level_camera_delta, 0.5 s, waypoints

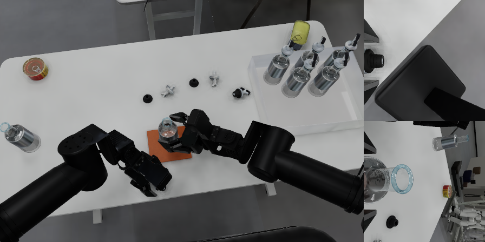R -45 792 287, -84 42 35, 39 0 92, 75. L -68 856 138, 40 87 -30, -61 0 -80, 52. Camera 879, 0 93 37, 100 0 0

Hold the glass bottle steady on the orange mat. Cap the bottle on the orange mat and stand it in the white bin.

R500502499500500500459 L500500500500500500458
